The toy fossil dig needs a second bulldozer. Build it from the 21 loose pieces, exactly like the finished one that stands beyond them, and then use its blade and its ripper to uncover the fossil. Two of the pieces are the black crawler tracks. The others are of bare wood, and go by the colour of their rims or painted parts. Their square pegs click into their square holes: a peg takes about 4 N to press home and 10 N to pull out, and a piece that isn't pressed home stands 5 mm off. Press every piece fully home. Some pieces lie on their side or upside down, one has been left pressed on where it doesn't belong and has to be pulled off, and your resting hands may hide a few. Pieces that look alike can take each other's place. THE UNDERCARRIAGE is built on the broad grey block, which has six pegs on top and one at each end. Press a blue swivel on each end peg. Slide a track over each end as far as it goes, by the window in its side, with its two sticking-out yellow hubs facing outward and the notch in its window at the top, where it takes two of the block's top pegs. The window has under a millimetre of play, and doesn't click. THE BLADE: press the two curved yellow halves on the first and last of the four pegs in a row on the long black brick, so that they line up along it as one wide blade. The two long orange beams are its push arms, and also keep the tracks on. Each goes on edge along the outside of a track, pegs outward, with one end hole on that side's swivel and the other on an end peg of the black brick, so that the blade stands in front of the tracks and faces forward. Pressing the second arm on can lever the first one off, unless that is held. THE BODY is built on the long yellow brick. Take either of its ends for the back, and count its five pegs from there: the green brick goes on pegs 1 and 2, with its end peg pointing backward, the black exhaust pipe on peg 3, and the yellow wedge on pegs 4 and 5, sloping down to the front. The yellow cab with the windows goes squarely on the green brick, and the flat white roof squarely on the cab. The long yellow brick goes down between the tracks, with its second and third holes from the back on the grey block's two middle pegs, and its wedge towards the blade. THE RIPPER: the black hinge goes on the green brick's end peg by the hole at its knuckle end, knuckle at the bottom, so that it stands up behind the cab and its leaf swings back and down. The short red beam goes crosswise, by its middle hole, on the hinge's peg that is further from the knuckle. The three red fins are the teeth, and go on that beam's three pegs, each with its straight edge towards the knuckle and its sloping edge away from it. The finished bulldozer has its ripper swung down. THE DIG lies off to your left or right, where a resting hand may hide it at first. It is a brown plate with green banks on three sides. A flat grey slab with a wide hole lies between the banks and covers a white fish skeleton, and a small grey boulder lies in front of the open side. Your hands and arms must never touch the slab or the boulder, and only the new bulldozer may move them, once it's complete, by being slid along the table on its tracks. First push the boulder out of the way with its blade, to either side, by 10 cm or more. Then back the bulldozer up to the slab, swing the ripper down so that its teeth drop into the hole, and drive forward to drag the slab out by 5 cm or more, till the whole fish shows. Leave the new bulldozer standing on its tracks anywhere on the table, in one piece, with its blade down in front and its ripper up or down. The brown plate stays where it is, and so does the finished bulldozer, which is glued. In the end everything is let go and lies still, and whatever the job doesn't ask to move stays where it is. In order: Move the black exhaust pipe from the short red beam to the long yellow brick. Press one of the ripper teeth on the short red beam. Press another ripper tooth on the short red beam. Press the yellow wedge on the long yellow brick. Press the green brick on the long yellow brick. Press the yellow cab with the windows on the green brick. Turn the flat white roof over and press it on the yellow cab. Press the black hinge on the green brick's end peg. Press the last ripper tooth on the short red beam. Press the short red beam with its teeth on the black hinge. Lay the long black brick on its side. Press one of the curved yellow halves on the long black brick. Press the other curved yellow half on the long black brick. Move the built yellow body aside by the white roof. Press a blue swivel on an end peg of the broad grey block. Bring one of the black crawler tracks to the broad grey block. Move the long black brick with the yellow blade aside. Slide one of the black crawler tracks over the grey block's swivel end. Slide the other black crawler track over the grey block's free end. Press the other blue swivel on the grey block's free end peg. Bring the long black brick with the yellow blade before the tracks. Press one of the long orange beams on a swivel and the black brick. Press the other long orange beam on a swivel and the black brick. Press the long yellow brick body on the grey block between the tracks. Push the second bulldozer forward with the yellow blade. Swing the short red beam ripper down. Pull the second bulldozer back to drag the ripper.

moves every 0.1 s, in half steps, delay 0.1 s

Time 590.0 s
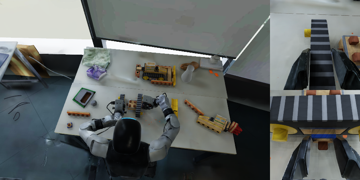C560 R513770376431572511513497599031e554726326 L476762379508551586600499491031e429736323

R502510499496500514490 L525496526501508504490
R505510496496500506490 L530498509
R503506497 L533496498
R501504496 L534496495
R499502496 L534496495
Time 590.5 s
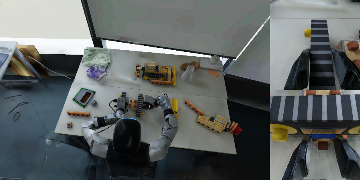C560 R513771376427567510513499599031e552728326 L479762382507550586600502490031e432736326

L530496497
L530496497
R501504497 L528496497
R501504497 L530496497
L530494495
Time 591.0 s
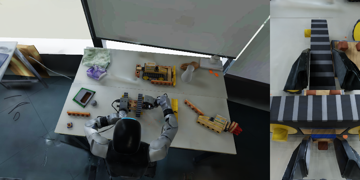C560 R513770376427567510513499599031e552728326 L483762382507551586600502491031e436737327

L531496492
L530498490499506498490
R495502497 L539496492499508498490
R491500497501498502490 L549496490499512498490
R488498495 L553496489500512494490
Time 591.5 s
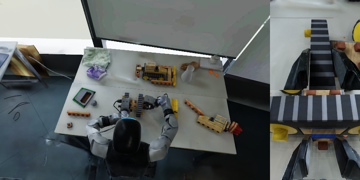C560 R514771376427568510514500599031e552728326 L485762382504551586600505493031e439737328

R482496497501494504490 L553494487498512488490
R478494497502494506490 L556494486497516484490
R476494497502494506490 L560492483496522482490
R475494495502492506490 L560492483497524484490
R475494495502492506490 L562492482498524486490
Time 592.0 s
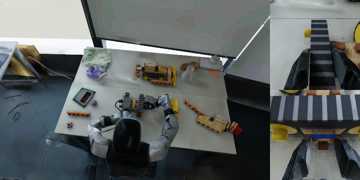C560 R515771376428568511515500599031e552728326 L486762382501550587600506495031e441738329

R473494496502492506490 L562494482499522490490
R476494497502494506490 L556494484499520490490
R478496497501494504490 L550494486498516488490
R482496497501494504490 L544496488498514488490
R484498497501496502490 L539498492498514488490
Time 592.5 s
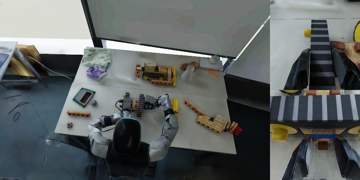C560 R515771376428568511515500599031e552728326 L486762382501550587600507495031e441738329

R485498499 L541498491498514488490
R482498497 L541498491498514488490e511510496
R482498497501494504490 L541498489497514490490
R482498495501494504490 L541496489497516490490
R482498497501494504490e497494505 L541496489497516490490
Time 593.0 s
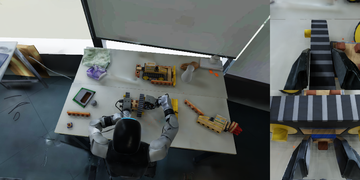C560 R515771376428568511515500599031e552728326 L486762382501549587600507495031e441739329

R482498495501494504490 L541496489496516489490
R482498495501494504490 L540498487496514489490
R482498495501494504490 L540498487496514489490
R482498495501494502490 L540498487498514488490
R482498495501494502490 L540498487498514488490
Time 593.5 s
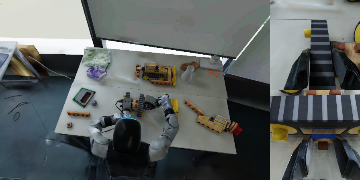C560 R515771376427568511515500599031e552727326 L486762382501549587600507495031e441739329

R482498495 L541496489496514489490
R482498495501494504490 L541496489497516490490
R482498495501494504490 L540498487497516490490
R500500500500500500490 L500500500500500500490
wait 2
L506500498
L499500498
L494502500
L492500501
L490500503500514494490
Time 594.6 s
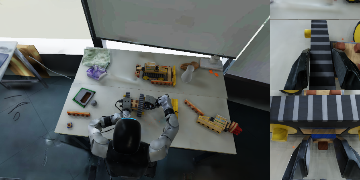C560 R515771376427568511515500599031e552727326 L486762382502549587600505494031e440739329

L491498505500524487490
L493498504499520490490
L500498500498510494490
L506498498
L504498499
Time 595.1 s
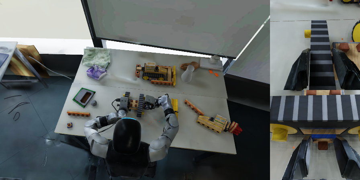C560 R515771376427568511515500599031e552727327 L484762383513549586599501485031e435737327

L504498499
L504498499
L504498499
L504498499
L504498499
L504498499
L505498496
L503498497
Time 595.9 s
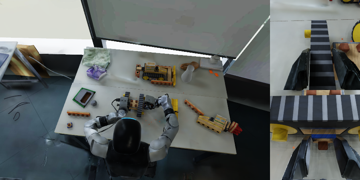C560 R515771376427568511515500599031e552727327 L484762383513549586599500484031e435737327

L504498499
hold
hold
L508496499
L512492498
L516492499
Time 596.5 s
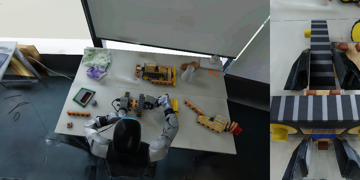C560 R515771376427568511515500599031e552727327 L485762383514550586599501484031e435737327

L519492500
L517492501
L511490501
L511492501
L514494498
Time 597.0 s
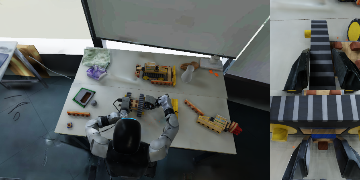C560 R515771376427568511515500599031e552727326 L487762382513551585599501484031e437737328

L515494500
L517496501
L520496502503504497490
L522494503503504497490
R496498499 L519494500503504497490
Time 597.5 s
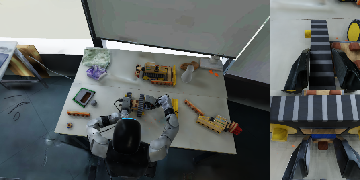C560 R516771377428569511516500599031e552727326 L488762383512550585599501485031e438738328

R496498499 L520494498
R496498499 L518494496503504497490
R496496499 L516494497503504497490
L508494499
L506492500
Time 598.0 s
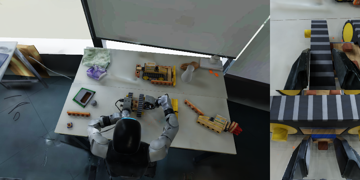C560 R515771376428568511515500599031e552727327 L490762382513550585599501484031e440738329

L504492501
L506494500
L505492503
L505494503
L504494501
L503492503
L503492503
L503494501
L503494501
L503498501503498495490
R500500500 L502502499501496491490
R497500499 L506500498501496491490
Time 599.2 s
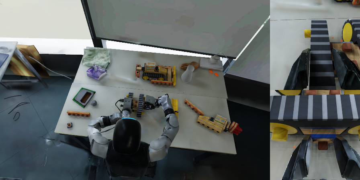C560 R515771376428568511515500599031e553727326 L490762382514550585599500484031e440738329

R496500499 L511500496500498494490
R494498500 L516498497500502494490
R494498500501498502490 L520498496500506494490
R494498500 L522498495501506497490
R494498500 L523498495501504502490
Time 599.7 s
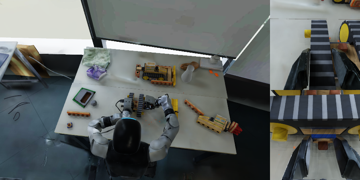C560 R515771376428568511515500599031e553727326 L492762381516550585599496484031e441739328

R494498500 L524496496501500502490
R492498501 L522496497501498497490
R490498501501498502490 L520494498502502493490
R489496499 L520494496501506489490
R487496500 L522494495500510494490
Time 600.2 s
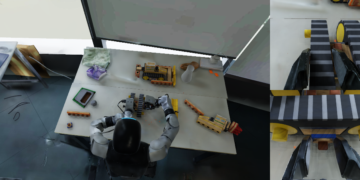C560 R515771376428568511515500599031e553727326 L494762381514550585599497485031e443740329

R487496500 L521496493501510497490
R489496499 L515496495502506499490
R494498500 L510496497501502497490
R496500501500498500490 L506498500502500499490
R499500503 L501498502502498499490
